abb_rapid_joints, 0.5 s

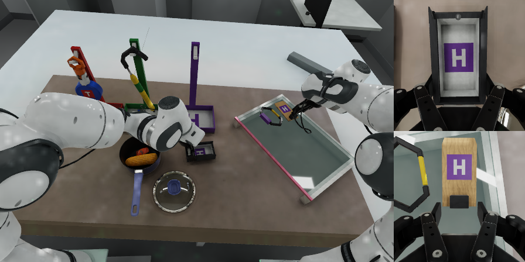R joints -4 17 -8 -109 16 139 -47, 667 -506 116, 24 11 -96, 43 -90 0, 56. L joints -22 18 -22 -122 -7 151 47, 460 -10 31, 2 -26 -96, -99 -17 2, 75. Camera 5 0 851, 57 -2 -82, 4 -100 5
T_ROB_R: MoveAbsJ [-4.2,17.4,-7.5,-109.1,16.5,138.8,-47.2], vmax, fine, tool0;
T_ROB_R: g_MoveTo 56.0;
T_ROB_L: MoveAbsJ [-22.1,18.4,-21.8,-122.4,-6.6,151.4,46.8], vmax, fine, tool0;
T_ROB_L: g_MoveTo 75.1;

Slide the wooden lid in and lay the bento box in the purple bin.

T_ROB_R: MoveAbsJ [-4.2,17.4,-7.6,-109.1,16.5,138.7,-47.2], vmax, fine, tool0;
T_ROB_R: g_MoveTo 55.7;
T_ROB_L: MoveAbsJ [-24.2,20.5,-19.6,-121.2,-5.2,153.1,47.3], vmax, fine, tool0;
T_ROB_L: g_MoveTo 34.8;
